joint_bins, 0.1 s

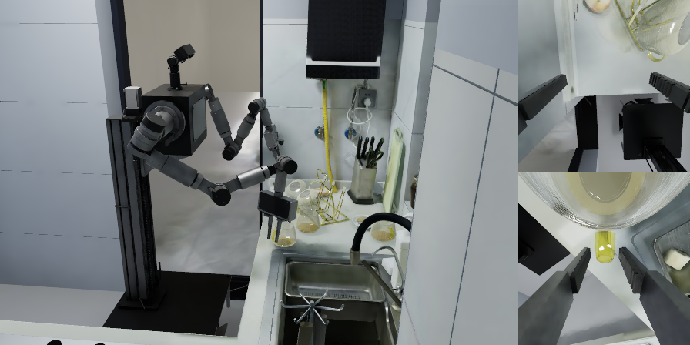R joints 146 -101 -109 -51 5 115 -34, 407 -176 56, -11 -14 -98, 82 -58 -1, 32. L joints -109 -85 107 -133 -9 132 -22, 396 391 183, 30 -2 -95, -2 -100 2, 92. Camera 514 -1778 916, -10 93 -34, 99 10 0

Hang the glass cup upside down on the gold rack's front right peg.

128 128 128 128 128 128 128 98 128 128 128 128 128 128 128 255
